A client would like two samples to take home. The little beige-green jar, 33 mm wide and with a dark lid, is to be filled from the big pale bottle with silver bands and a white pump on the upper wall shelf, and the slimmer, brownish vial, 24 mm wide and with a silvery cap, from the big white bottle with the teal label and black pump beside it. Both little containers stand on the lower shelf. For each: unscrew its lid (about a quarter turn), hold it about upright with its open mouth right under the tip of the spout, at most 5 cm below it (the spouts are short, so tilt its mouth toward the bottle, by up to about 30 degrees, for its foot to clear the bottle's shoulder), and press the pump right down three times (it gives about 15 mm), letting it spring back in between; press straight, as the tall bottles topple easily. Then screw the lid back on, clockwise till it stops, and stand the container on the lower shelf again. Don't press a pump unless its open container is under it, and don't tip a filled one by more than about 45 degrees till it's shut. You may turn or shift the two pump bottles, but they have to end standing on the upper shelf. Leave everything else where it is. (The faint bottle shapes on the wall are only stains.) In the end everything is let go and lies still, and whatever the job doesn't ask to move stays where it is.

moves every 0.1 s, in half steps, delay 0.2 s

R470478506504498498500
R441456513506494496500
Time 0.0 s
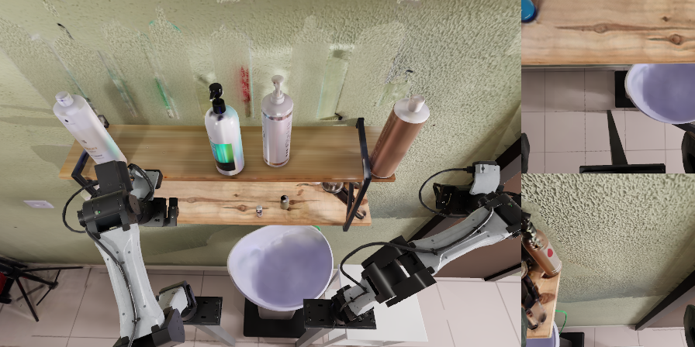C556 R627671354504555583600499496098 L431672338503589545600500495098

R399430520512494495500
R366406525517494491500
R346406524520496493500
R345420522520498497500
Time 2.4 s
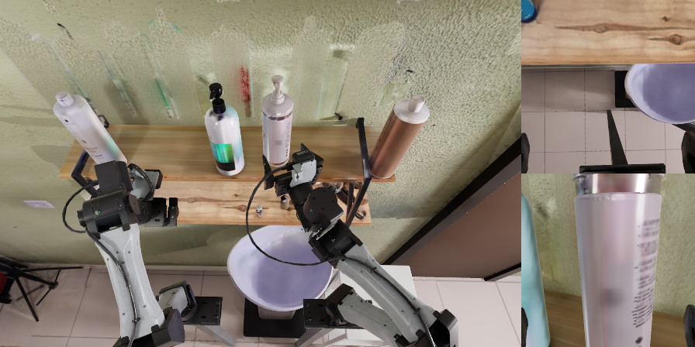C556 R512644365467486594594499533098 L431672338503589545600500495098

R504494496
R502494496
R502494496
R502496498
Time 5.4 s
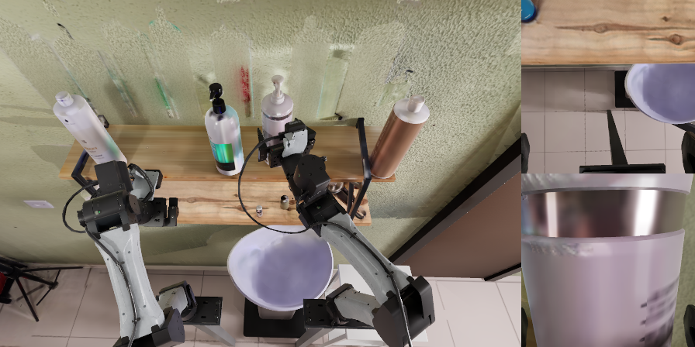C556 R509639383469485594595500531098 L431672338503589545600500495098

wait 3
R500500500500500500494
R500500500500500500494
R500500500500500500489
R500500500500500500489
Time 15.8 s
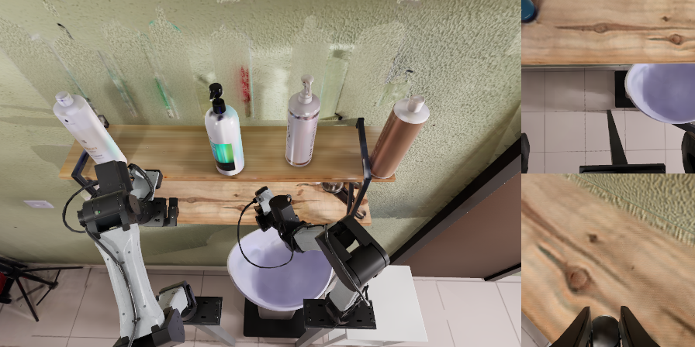C556 R493731373447553566578501562019 L431672338502589545600500495098

R509444448514490499500 L573488514542522494489
R512432431516488497500 L588486509551526491489
R516430425516486497500 L594488503553528485489
R518426427516486497500 L590490503553528483489
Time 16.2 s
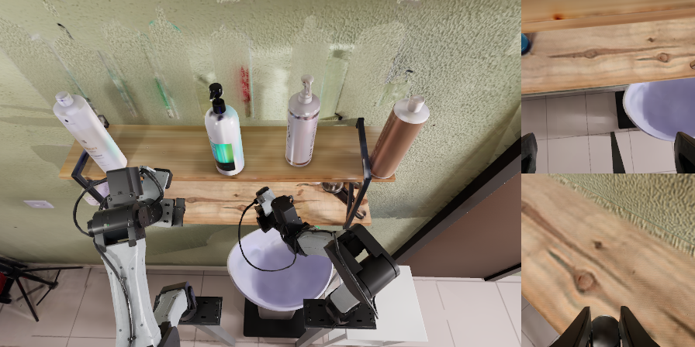C556 R494723367444549567576499564019 L440670342509577564598503482084

R519416443514488499500 L584490505551526483489
R518406455514488501500 L580490504549526483489
R518382471512488505500 L576488502547524483489
R513348487515488511500 L574488500547522485489
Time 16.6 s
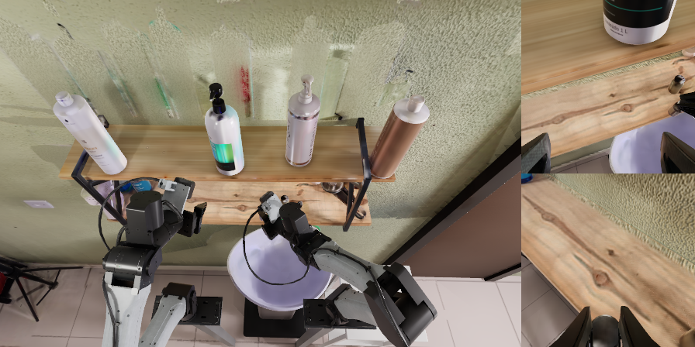C556 R498711357442547567573495568019 L457666343532547583592505462067

R512320493519488513500 L572488494549522485491
R515320489517486513500 L569492492549520485495
R517326479515486511500 L571492486549518485500
R520328473516486509500 L575490484551518487500
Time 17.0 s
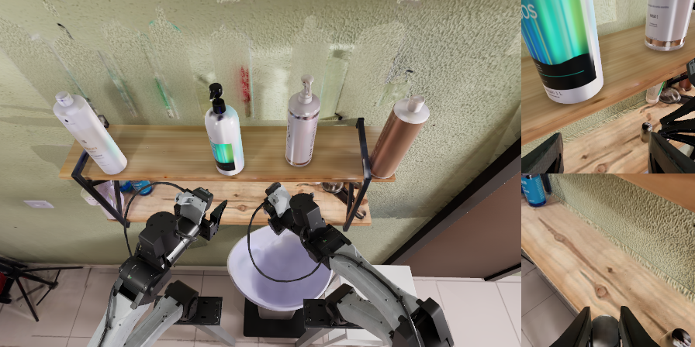C556 R501687356438542566571495570019 L473662342552514584584509447054

R522334467516486509500 L581482484547514491500
R524340465518486509500 L583476489544512496500
R520362465516488509500 L584476495536508502500
R518382467514488507500 L582486500530504506500
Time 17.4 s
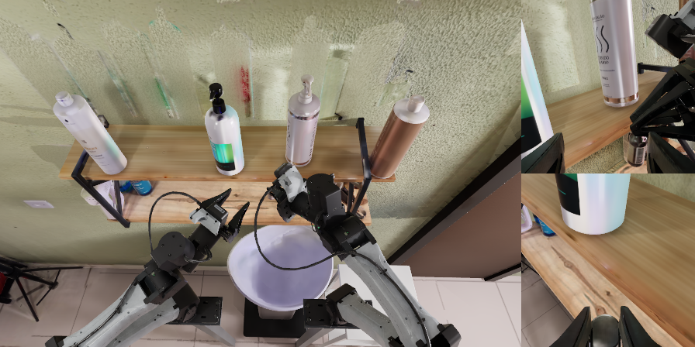C556 R505661353434536566569495572019 L488654338563479575578514438054

R513414475510490505500 L570490498522502507500
R509432478508490502500 L556494497518500507500
R503464486504492500500 L532496498512498505500
R498482492504494500500 L512498499508498504500
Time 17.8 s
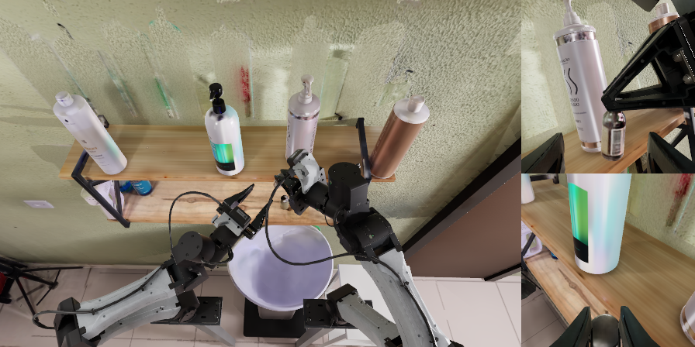C556 R509644348431529567568493573019 L501651338566469568575522438054

R498494494 L502496498
R500496494 L498492498
R500496494 L498492498
R500496494 L498492498
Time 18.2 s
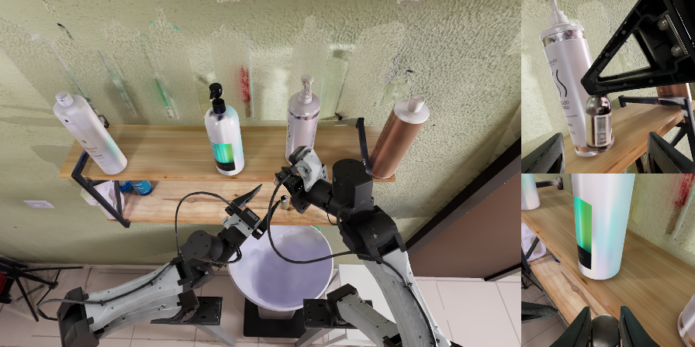C556 R509642348430528566567493574019 L503652338567470568575525438054

R500496494 L498492498
R500498496 L498494498
L498494498
L500494498
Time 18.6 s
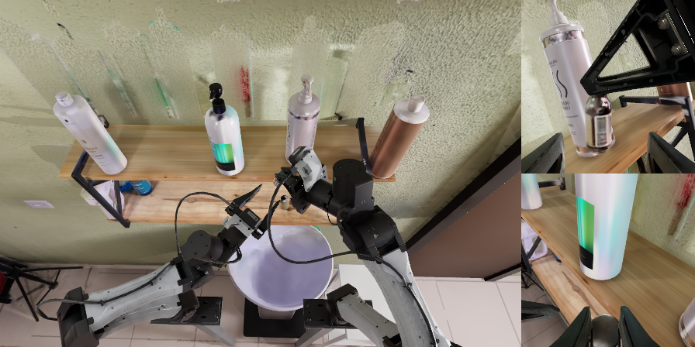C556 R509642348429528565566493575019 L503652338566469568575526439054

L500496498
L500496498
L500496498
hold
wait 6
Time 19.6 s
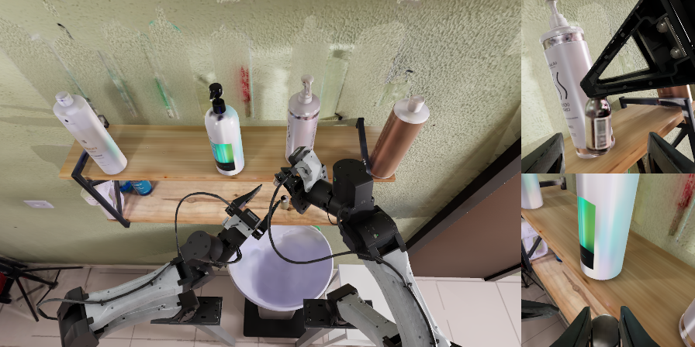C556 R509642348429528565566492575019 L503651338566469568575526439054

L505494516
L512492533502498496500
L523494547
L533504554
L533508548
L528500538
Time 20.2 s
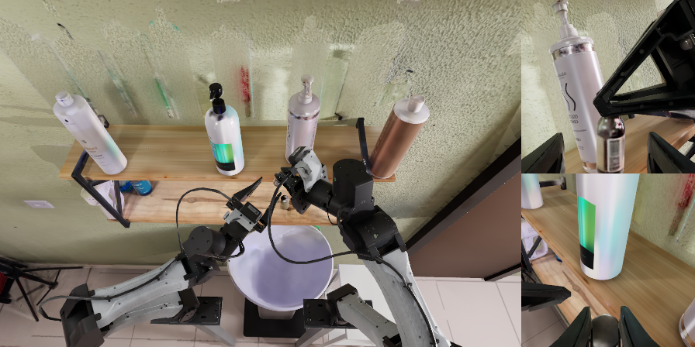C556 R509642348429528565566492575019 L506650344564466569577526442054

L523496527500506498494
L519500523498504498494
L513506517498504500490
L505506512498502500493
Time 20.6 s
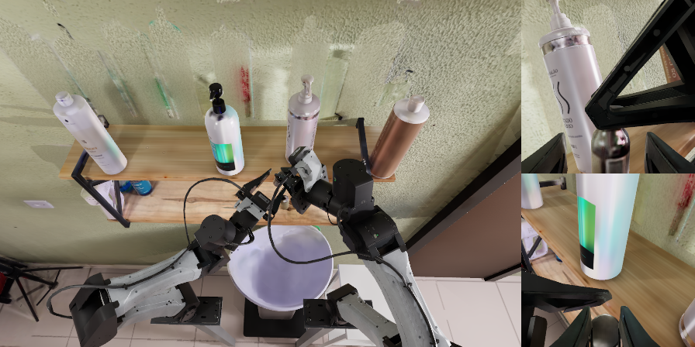C556 R509642348429528565566492575019 L509649348564466568576526441048

L501504510
L501506510
L501506510
L501506510
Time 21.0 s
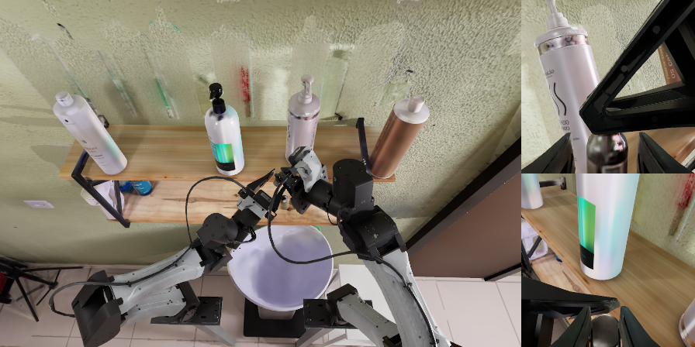C556 R509642348429528565566492575019 L510649349565466568576526441042

L502504508
L502502504
hold
hold
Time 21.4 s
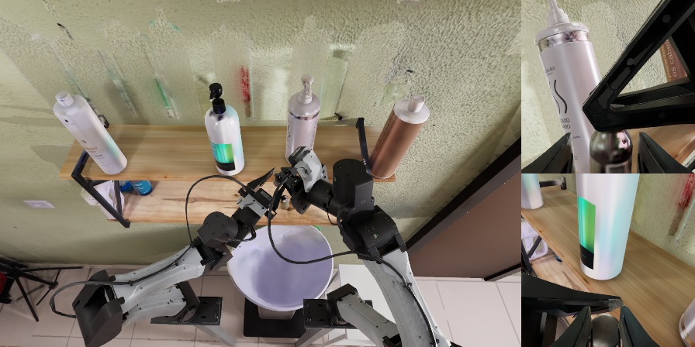C556 R509642348429528565566492575019 L510649350565466568576525440042

hold
hold
L500502502498500502494
L500502502498500502494
L500502500500500500489
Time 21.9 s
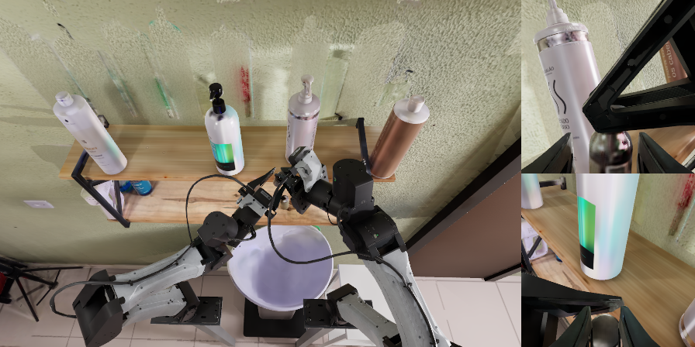C556 R509642348429528565566492575019 L510649350565466568576525440039

L500500500500500500489
L500502500500500500489
L498500500500500500489
L496500502500498500489
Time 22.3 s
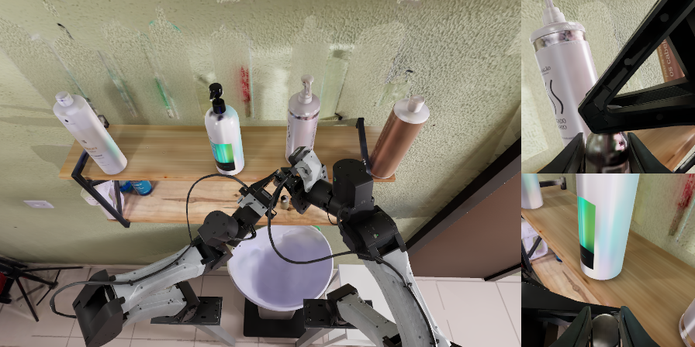C556 R509642348429528565566492575019 L511649349567467567574526438024

L496500502500498500494
L496500502500498500494
R500500500500492498500 L496500502498508502494
R500500500500486496500 L496500502496518504504
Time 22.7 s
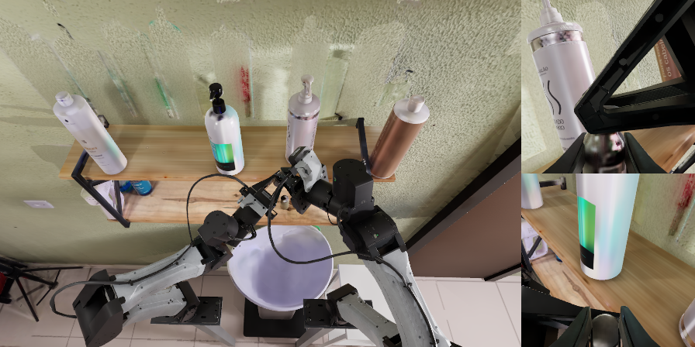C556 R509642348429528565566492575019 L511649349567467567574526438023

R498494496504474494500 L496496498496534506500
R496488492508468494500 L496488492496544506500
R497484484512462493500 L499484484498552506500
R495482482514458493500 L499484482496556506500
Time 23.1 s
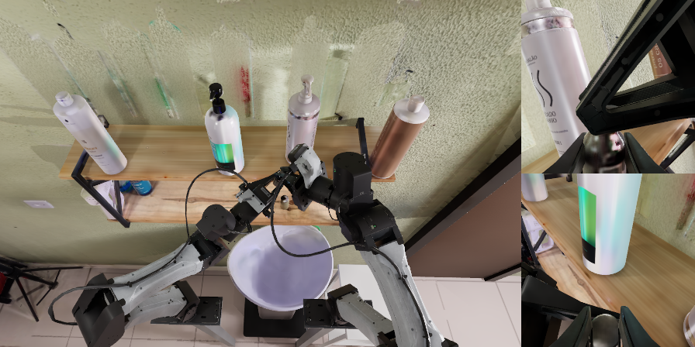C556 R508644349425532557559494581019 L511652351577474558564527428023

R495484484514458493500 L497484484496556508500
R499488488516460493500 L499488488493556510500
R501490488514460493500 L499492490491554510500
R501490490514460493500 L497492490491554510500
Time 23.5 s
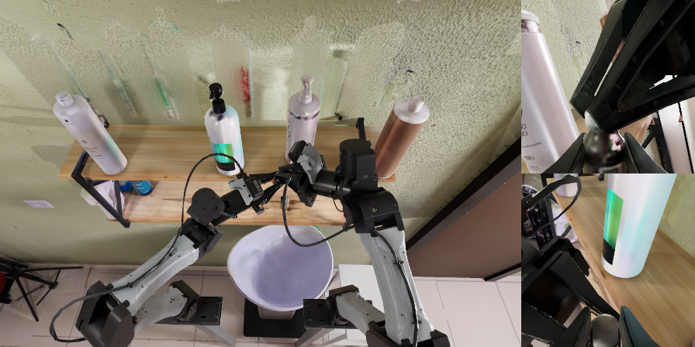C556 R508643348416533542541490591019 L511651349592479534539527412023

R500490492516464495500 L494490492492548508500
R500490494518468497500 L492490494492542508500
R500490492516472497500 L492492494494536508500
R500492496514476497500 L492492496496530506500
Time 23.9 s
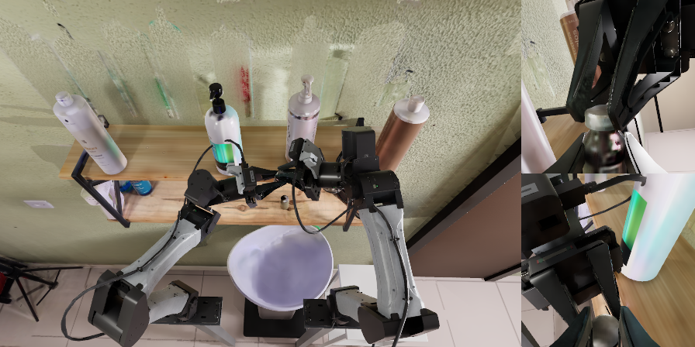C556 R508643347411536527524487596019 L512651348598485509512524404023

R502492498514484499500 L492492500498518504500
R504492500512492501500 L494494504496508502500
R506488498508498500500 L494494504
R506486498 L494496506
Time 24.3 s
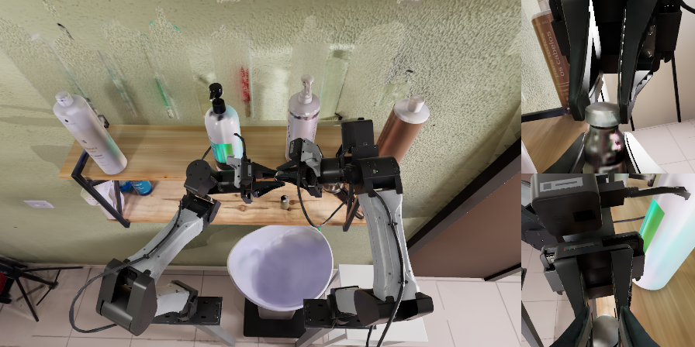C556 R507641346409536519513482597019 L511650347599487496499522403023

R508484500 L496498508
R506484500 L498498506
R502484500
R502484500
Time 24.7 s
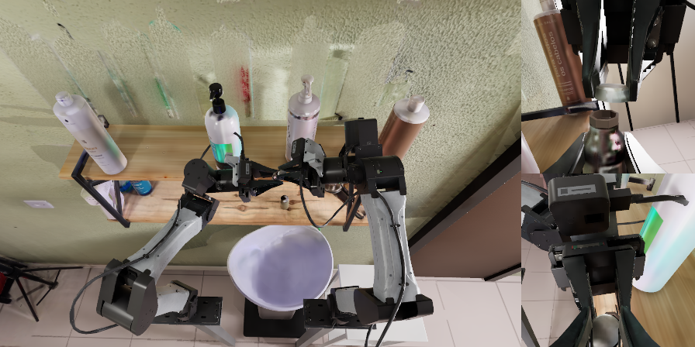C556 R508639346409536521515481597019 L510650348599487497500522402023

R502490500
R500496502
hold
hold
